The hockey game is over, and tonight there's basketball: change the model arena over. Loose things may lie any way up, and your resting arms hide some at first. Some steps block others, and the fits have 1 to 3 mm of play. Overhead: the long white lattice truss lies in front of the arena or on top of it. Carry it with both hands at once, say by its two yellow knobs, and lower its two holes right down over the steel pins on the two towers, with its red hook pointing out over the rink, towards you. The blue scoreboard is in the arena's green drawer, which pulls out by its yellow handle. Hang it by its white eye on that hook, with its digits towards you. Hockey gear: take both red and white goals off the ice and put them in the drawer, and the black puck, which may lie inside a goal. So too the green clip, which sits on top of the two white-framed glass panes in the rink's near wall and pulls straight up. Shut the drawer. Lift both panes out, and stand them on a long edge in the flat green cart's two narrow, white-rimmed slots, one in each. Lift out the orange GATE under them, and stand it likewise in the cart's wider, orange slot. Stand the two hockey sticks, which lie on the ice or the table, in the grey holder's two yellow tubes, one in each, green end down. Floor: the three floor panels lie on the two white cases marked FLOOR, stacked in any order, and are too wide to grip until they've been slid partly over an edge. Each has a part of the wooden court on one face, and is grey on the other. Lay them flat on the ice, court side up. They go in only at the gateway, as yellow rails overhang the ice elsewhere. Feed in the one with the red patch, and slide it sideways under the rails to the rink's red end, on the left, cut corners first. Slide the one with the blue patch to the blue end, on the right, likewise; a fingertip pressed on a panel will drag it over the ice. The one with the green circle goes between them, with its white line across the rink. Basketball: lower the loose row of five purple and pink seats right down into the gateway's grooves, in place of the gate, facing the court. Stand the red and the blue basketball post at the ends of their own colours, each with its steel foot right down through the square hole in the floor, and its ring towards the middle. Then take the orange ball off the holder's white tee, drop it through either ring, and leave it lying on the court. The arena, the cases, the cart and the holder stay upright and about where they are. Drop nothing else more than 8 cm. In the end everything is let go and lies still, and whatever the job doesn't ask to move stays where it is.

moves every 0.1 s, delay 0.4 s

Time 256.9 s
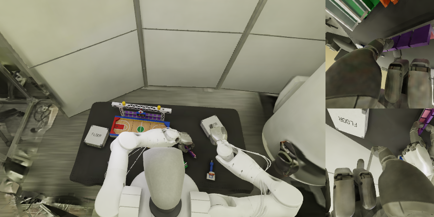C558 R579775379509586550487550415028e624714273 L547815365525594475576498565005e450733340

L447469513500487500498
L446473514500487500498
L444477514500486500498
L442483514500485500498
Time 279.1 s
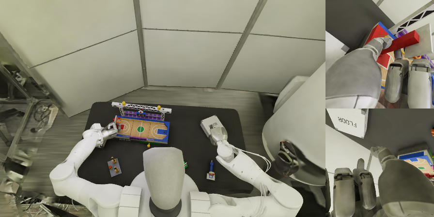C558 R579775378509586550487551415025e625717272 L420801406516519597599500483012e385739299

hold
hold
hold
hold
R501508493497494498500 L498498491
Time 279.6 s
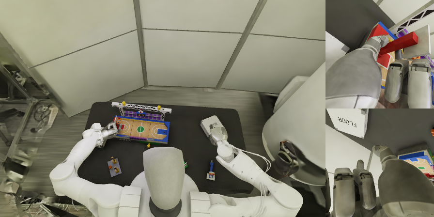C558 R579775378509586550487551415034e625717272 L420801406517520597599500483024e385739299

R502517486494488497500 L497496482
R504529476491480495500 L508495469504507507500
R505538468488473493500 L522494460508515514500
R507540466487472493500 L532495460512520519500
R506540466487473493500 L539495461516524521500
R505540466487472493500 L540495464518525521500
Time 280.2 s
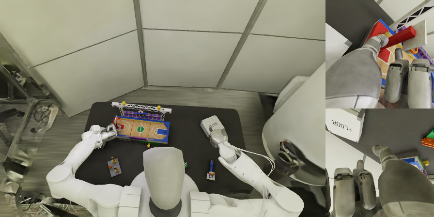C558 R579781374505589545502545411034e625719268 L421799400519519596598503480024e382736295

R505540467488471493500 L540495467519524520500
R505540467488472493500 L540495471520524519500
R504539467487473493500 L540495474521525518500
R503528476491480495500 L540495477522525516500
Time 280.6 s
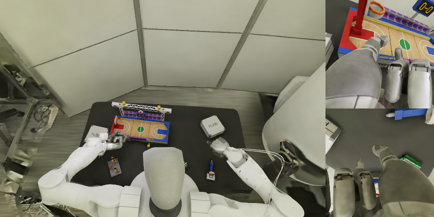C558 R582798359500596528544525414034e625723264 L436798384545510589581537455024e379730289

R501519485494486496500 L540495480523525515500
R500509493497493498500e495488519 L540495484523525514500
R500502498e496488513 L540495488523525513500
R500498502 L540495491524525512500
